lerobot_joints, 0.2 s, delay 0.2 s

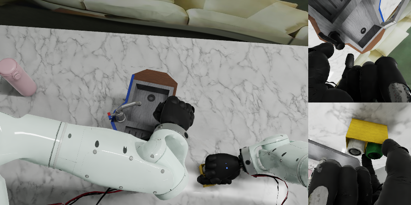R joints 6 -56 -75 -79 -57 -13 -67, 310 -200 59, -49 7 -87, -15 -99 0, 37, tips 9 -125 191, 9 -169 188, -10 -138 116, 10 -132 107, 20 -121 92. L joints -17 -77 15 -113 24 52 -61, 413 -52 308, 0 0 -100, 99 -13 0, 36, tips -7 132 193, -4 178 198, -10 135 108, 3 134 100, 19 124 93. Camera 168 -31 1122, 34 3 -94, 8 -100 0
{"right_j1.pos": 5.6, "right_j2.pos": -55.9, "right_j3.pos": -75.4, "right_j4.pos": -79.0, "right_j5.pos": -56.7, "right_j6.pos": -13.0, "right_j7.pos": -66.8, "right_grip.pos": 40, "right_thumb_x.pos": 9.4, "right_thumb_y.pos": -125.3, "right_thumb_z.pos": 190.7, "right_index_x.pos": 9.2, "right_index_y.pos": -169.1, "right_index_z.pos": 187.8, "right_middle_x.pos": -10.3, "right_middle_y.pos": -138.0, "right_middle_z.pos": 115.9, "right_ring_x.pos": 10.5, "right_ring_y.pos": -132.5, "right_ring_z.pos": 107.2, "right_little_x.pos": 20.1, "right_little_y.pos": -121.2, "right_little_z.pos": 92.2, "left_j1.pos": -17.4, "left_j2.pos": -76.9, "left_j3.pos": 15.2, "left_j4.pos": -113.0, "left_j5.pos": 24.1, "left_j6.pos": 52.0, "left_j7.pos": -61.2, "left_grip.pos": 37, "left_thumb_x.pos": -7.1, "left_thumb_y.pos": 131.7, "left_thumb_z.pos": 193.3, "left_index_x.pos": -3.5, "left_index_y.pos": 178.0, "left_index_z.pos": 198.1, "left_middle_x.pos": -9.7, "left_middle_y.pos": 134.7, "left_middle_z.pos": 108.2, "left_ring_x.pos": 3.0, "left_ring_y.pos": 134.0, "left_ring_z.pos": 100.4, "left_little_x.pos": 19.4, "left_little_y.pos": 123.8, "left_little_z.pos": 92.5}

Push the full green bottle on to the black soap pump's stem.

{"right_j1.pos": 5.4, "right_j2.pos": -56.0, "right_j3.pos": -75.4, "right_j4.pos": -78.7, "right_j5.pos": -56.7, "right_j6.pos": -13.0, "right_j7.pos": -66.7, "right_grip.pos": 0, "right_thumb_x.pos": 10.6, "right_thumb_y.pos": -126.4, "right_thumb_z.pos": 190.1, "right_index_x.pos": 10.0, "right_index_y.pos": -167.5, "right_index_z.pos": 187.0, "right_middle_x.pos": -10.3, "right_middle_y.pos": -138.0, "right_middle_z.pos": 115.9, "right_ring_x.pos": 10.4, "right_ring_y.pos": -132.5, "right_ring_z.pos": 107.1, "right_little_x.pos": 20.1, "right_little_y.pos": -121.2, "right_little_z.pos": 92.2, "left_j1.pos": -17.4, "left_j2.pos": -76.9, "left_j3.pos": 15.2, "left_j4.pos": -113.0, "left_j5.pos": 24.1, "left_j6.pos": 52.0, "left_j7.pos": -61.2, "left_grip.pos": 36, "left_thumb_x.pos": -7.1, "left_thumb_y.pos": 131.6, "left_thumb_z.pos": 193.3, "left_index_x.pos": -3.5, "left_index_y.pos": 178.1, "left_index_z.pos": 198.1, "left_middle_x.pos": -9.7, "left_middle_y.pos": 134.7, "left_middle_z.pos": 108.2, "left_ring_x.pos": 3.0, "left_ring_y.pos": 134.0, "left_ring_z.pos": 100.4, "left_little_x.pos": 19.3, "left_little_y.pos": 123.8, "left_little_z.pos": 92.5}
